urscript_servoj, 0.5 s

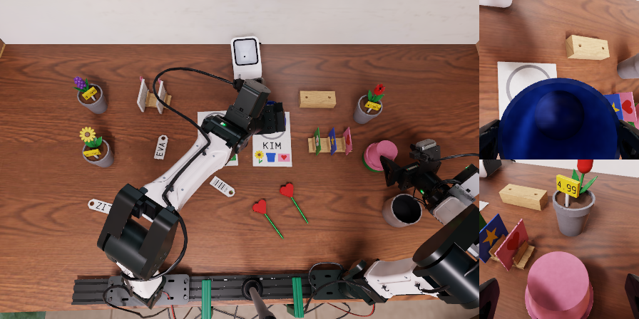R joints -48 95 37 8 -57 -45, 325 -402 110, 85 31 -43, 34 -94 -1, 91. L joints -34 106 79 -19 6 -37, 414 -49 169, 52 -46 -72, -14 -88 46, 82. Camera 32 51 926, 33 -3 -94, -2 -100 3
servoj([-0.8397, 1.6617, 0.6463, 0.1362, -1.0017, -0.7811]) # right
rq_move(3) # right
servoj([-0.5924, 1.8543, 1.3808, -0.3285, 0.1079, -0.6375]) # left
rq_move(26) # left

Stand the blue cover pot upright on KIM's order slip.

rq_move(1) # right
servoj([-0.6640, 2.2673, 2.0192, -0.8434, -0.1294, -0.4827]) # left
rq_move(140) # left
